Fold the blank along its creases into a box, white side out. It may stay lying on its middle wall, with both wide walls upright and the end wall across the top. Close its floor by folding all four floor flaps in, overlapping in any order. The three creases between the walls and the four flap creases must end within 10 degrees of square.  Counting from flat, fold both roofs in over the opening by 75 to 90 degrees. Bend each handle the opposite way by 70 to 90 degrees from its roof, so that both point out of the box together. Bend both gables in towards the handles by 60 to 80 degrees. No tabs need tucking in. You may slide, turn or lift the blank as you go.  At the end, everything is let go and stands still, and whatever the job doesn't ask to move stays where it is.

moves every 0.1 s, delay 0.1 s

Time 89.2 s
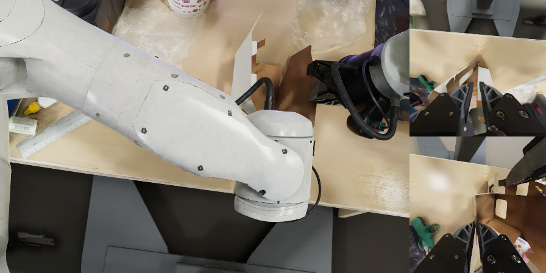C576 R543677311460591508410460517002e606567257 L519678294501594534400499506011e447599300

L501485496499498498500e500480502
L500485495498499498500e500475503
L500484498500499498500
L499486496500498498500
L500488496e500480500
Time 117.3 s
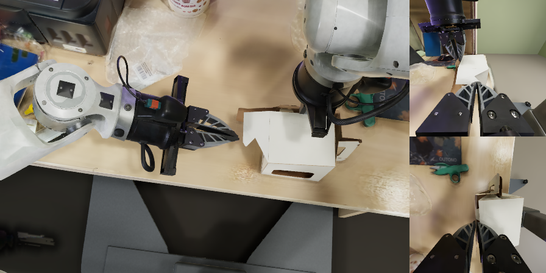C576 R538675304499600493488493401002e579553271 L512674292592537487486500401000e395625253

L512501498
L515501498
L509501499
L506506500
L506511501
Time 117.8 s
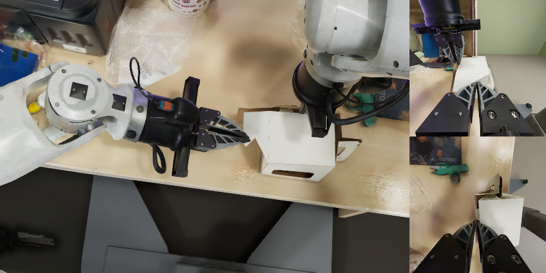C576 R538675304499600493488493401002e579553271 L517675292592537487486500401000e398628254

L507513501
L506511501
L508509500
L511508500
L509506500
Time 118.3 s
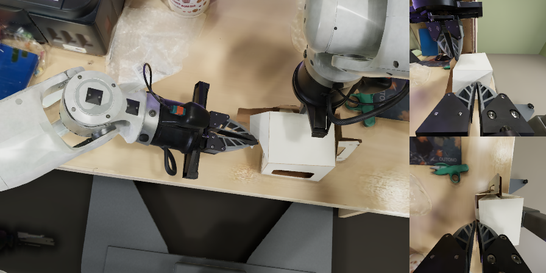C576 R538675304499600493488493401002e579553271 L521680291592537487486500401000e401632255

L510504501
L512504501
L508502500
L496501502
L488502505
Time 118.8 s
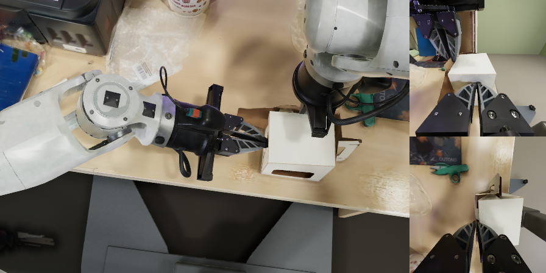C576 R538675304499600493488493401002e579553271 L525681291592537487486500401000e404634256

L485502507e495498494
L485502506e496498493
L485502506
L491502504
L491502504
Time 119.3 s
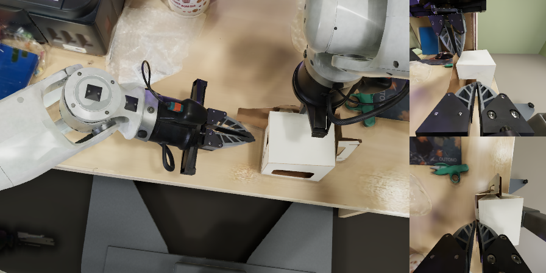C576 R538675304499600493488493401002e579553271 L518682294592537487486500401000e401633254

L488501504
L484502506
L485502506
L485503505
L491502503
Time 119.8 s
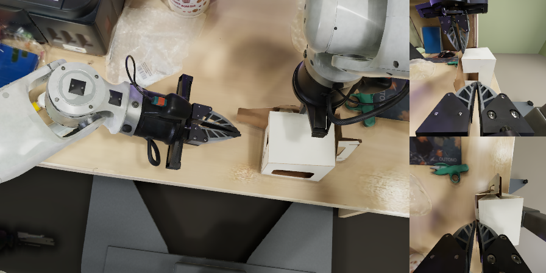C576 R538675304499600493488493401002e579553271 L512683296592537487486500401000e400631254

L496503508
L499504512
L500504516
L500504516
L500504515
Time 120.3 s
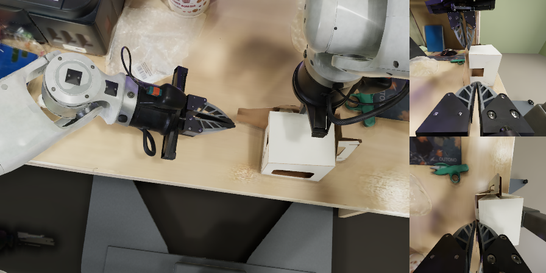C576 R538675304499600493488493401002e579553271 L512685301592537487486500401000e401632256

L500505515
L500504512
L500504511
L500505513e509508503
L500505514e510509504
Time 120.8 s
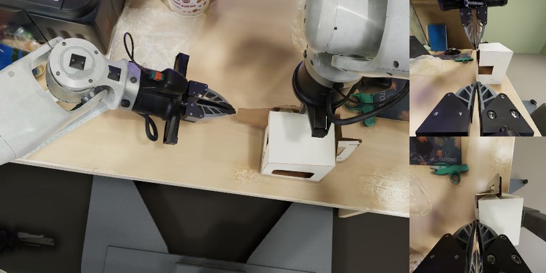C576 R538675304499600493488493401002e579553271 L512687308592537487486500401000e405634259

L499505516
L499505516
L500504516
L500503512
L505502504
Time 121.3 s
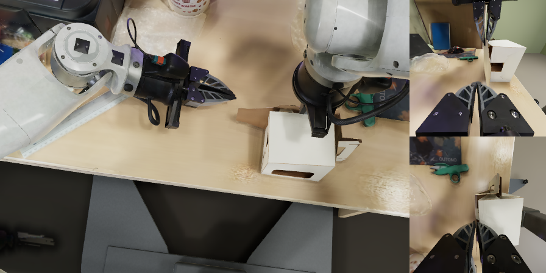C576 R538675304499600493488493401002e579553271 L512689315592537487486500401000e410637262

L511501499
L515500497
L515499497
L515499497
L512500497
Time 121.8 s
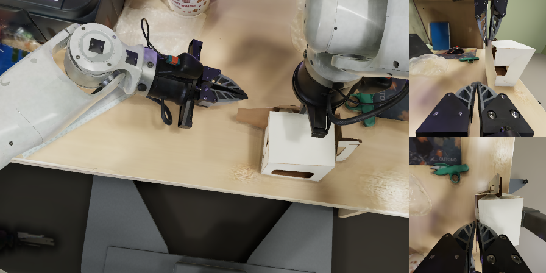C576 R538675304499600493488493401002e579553271 L519689313592537487487500401000e412639262

L505500492
L498499488
L495501485
L496500485e493501486
L496499485e493501486
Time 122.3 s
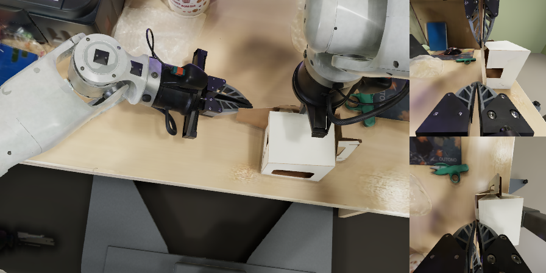C576 R538675304499600493488493401002e579553271 L519689308592537487486500401000e410639260

L497499489
L499500490
L502500488
L502500485
L501500488
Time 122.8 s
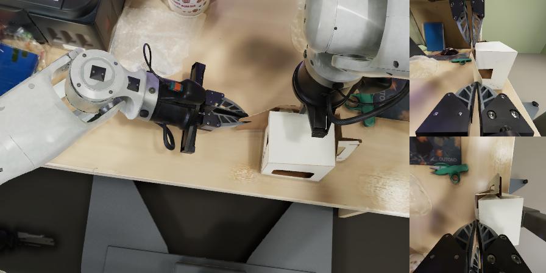C576 R538675304499600493488493401002e579553271 L519688302592537488487500401000e408639256

L504501489
L507501488
L506500488
L508500490
L510501491
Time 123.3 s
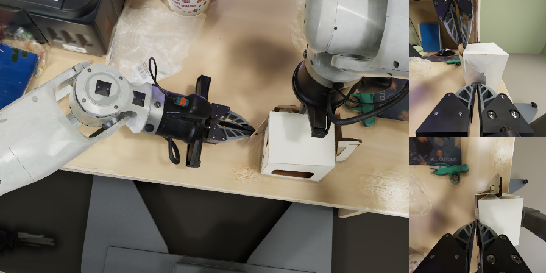C576 R538675304499600493488493401002e579553271 L521688297592537488487500401000e407639254

L510500492
L510500494
L512500496
L511500496
L505500498
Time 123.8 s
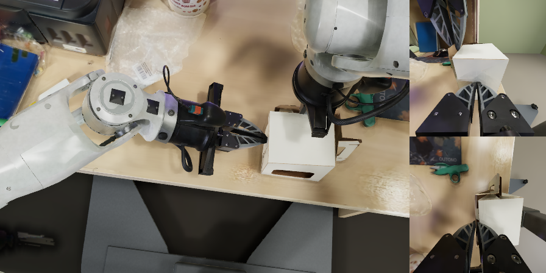C576 R538675304499600493488493401002e579553271 L527688294592537487486500401000e409641254

hold
L496497501
L492495501
L491494502e495498494
L492494501e496499494
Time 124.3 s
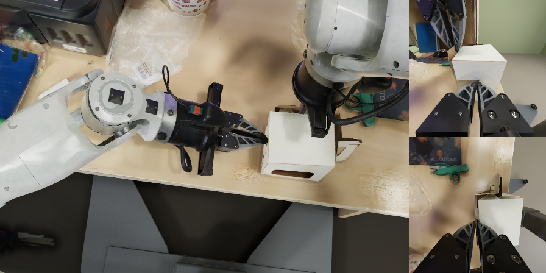C576 R538675304499600493488493401002e579553271 L525687294592537487486500401000e408640253

L492495501
L493496501
L495497501
L495497500
L495496500
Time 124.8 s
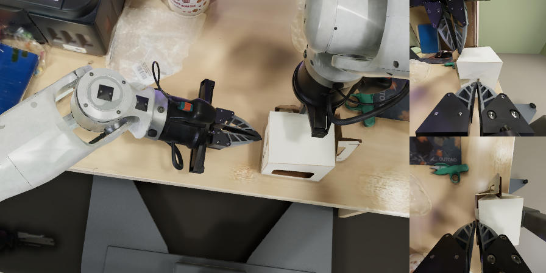C576 R538675304499600493488493401002e579553271 L522685295592537487486500401000e406639252

L495496500
L495497501
L496498501
L497498500
L497497500
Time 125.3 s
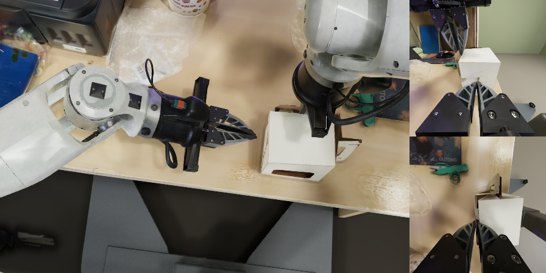C576 R538675304499600493488493401002e579553271 L520684295592537487486500401000e405638252

L496497500
L496498501
L496498500
L496498500
L497497500
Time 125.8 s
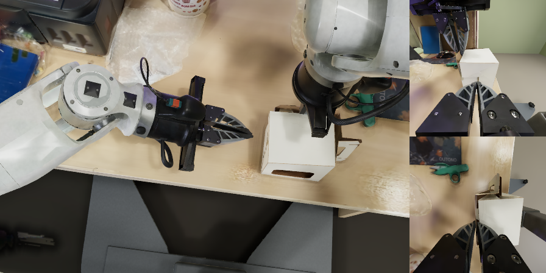C576 R538675304499600493488493401002e579553271 L518683295592537487486500401000e403636251

L497497501
L496498501
L496498501
L498498500
hold
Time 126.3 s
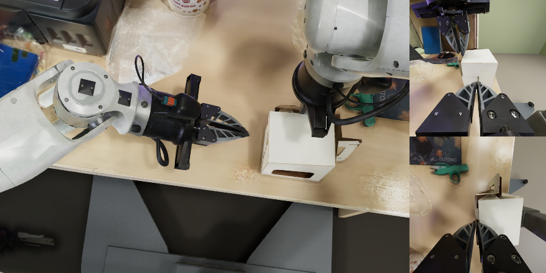C576 R538675304499600493488493401002e579554271 L517682296592537487486500401000e402635251

hold
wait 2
R500501500499500500514 L497495499500499500524
R500501500499500500511 L493491497500499500524
R501500502500500500507 L492489497500500500516
R501499503 L495493498
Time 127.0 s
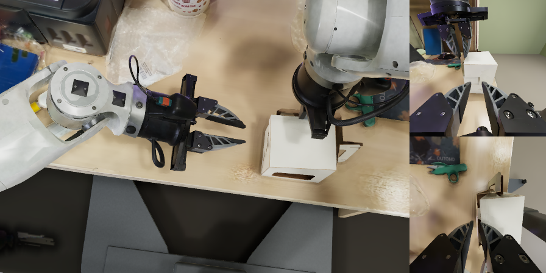C576 R538676303499600492488492401012e579554272 L514678295592537488487500401023e400633250

R501499503 L495493498500500500525
R500499503 L493490497500500500525
R500499502 L492489497500500501513
L495493498
R500493501 L498497499
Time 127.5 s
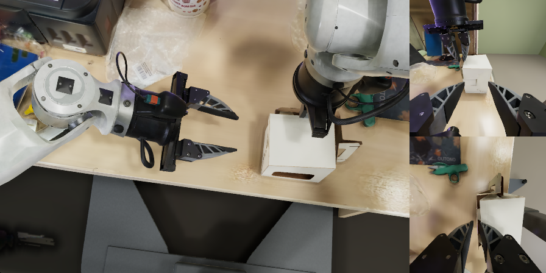C576 R538676304499600492488492401012e579553271 L511674294592537488487500401047e397630249

R500487502
R500484503
R500485503
R500490502
R502491501501500500522
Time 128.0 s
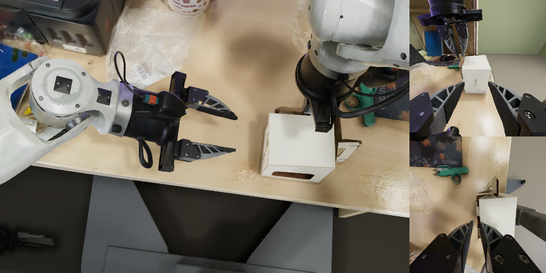C576 R538670304499600492488492401012e579550269 L511674294592538488487500401047e396629249

R504490500500500500522
R505489501500500500511
R505490502
R504491501
R503492500
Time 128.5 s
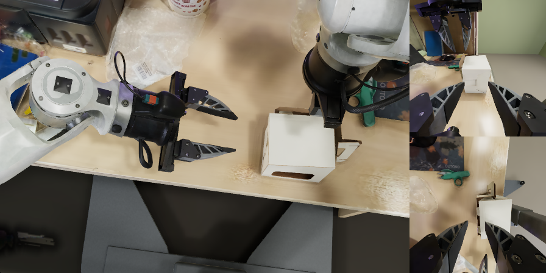C576 R540665304499600492489492401033e580548266 L511674294592538488487500401047e396629249

R502494500
R503495500501501500523
R503495500500500500523
R503494501500500500512
R502495502
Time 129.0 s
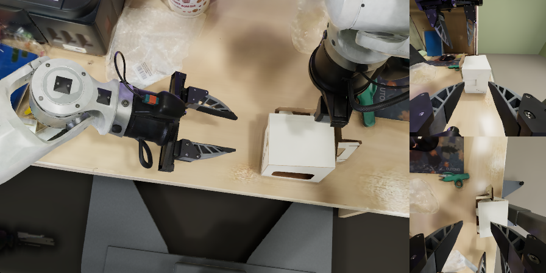C576 R541663304499600492489492401055e581546264 L511674294592538488487500401047e396629249

R502495501
R502496500
R502496500
R502496500
R502496500
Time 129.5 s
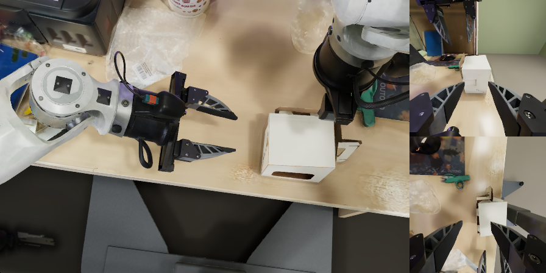C576 R542661304499600492489492401055e581545263 L511674294592538488487500401047e396629249

R502496500
R501496500
R501496500
R502497500
R502497500
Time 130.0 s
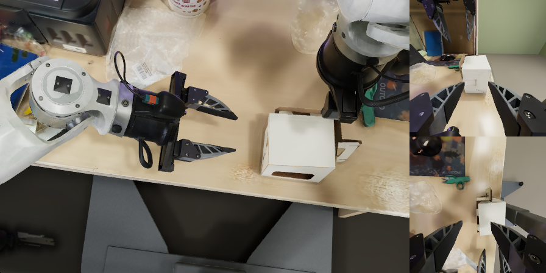C576 R543659304499600492489492401055e581544262 L511674294592538488487500401047e396629249

R502497500
R501498500
hold
hold
hold
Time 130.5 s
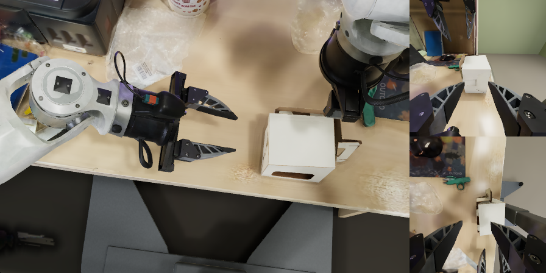C576 R543658304499600493489492401055e581544261 L511674294592538488487500401047e396629249

hold
hold
hold
hold
hold
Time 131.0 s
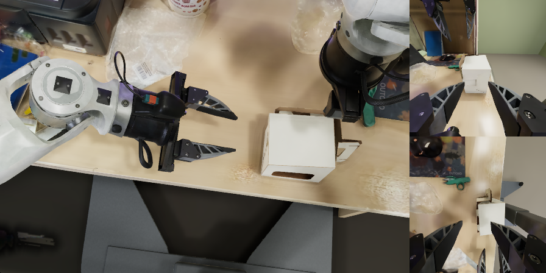C576 R543658304499600493489492401055e582543261 L511674294592538488487500401047e396629249

hold
hold
hold
hold
hold
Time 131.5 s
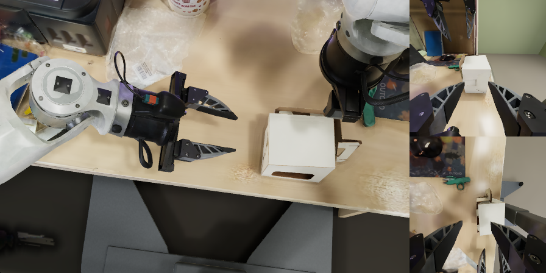C576 R543658304499600493489492401055e582543261 L511674294592538488487500401047e396629249

done
